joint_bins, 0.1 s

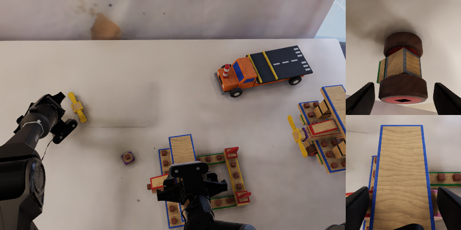R joints 78 100 -55 -65 48 113, 238 10 111, 73 10 -67, 14 -99 0, 77. L joints 8 112 -68 52 31 95, 437 449 74, 40 50 -77, -77 63 1, 66. Camera 10 47 845, 48 0 -88, -1 -100 0

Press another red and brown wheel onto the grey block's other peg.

128 128 128 128 128 128 201 128 128 128 128 128 128 170
